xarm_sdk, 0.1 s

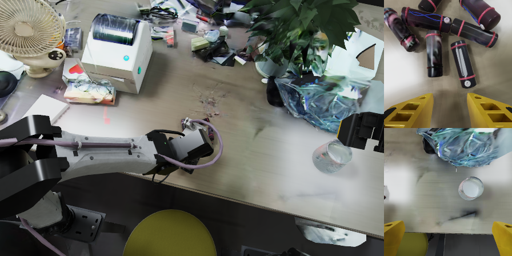R 276 -345 312, 49 -1 -87, 0 -100 1, 94. L 259 11 27, 44 -17 -88, -29 -96 3, 35. Camera 24 -7 698, 43 3 -90, 20 -98 7
right.set_servo_cartesian([275.8, -344.9, 311.7, 179.0, -29.6, 0.3])
right.set_gripper_position(850)
left.set_servo_cartesian([259.2, 10.7, 26.7, 177.8, -28.1, -16.0])
left.set_gripper_position(320)

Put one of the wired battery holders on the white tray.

left.set_servo_cartesian([255.6, 25.1, 14.7, 180.4, -27.4, -15.2])
left.set_gripper_position(316)
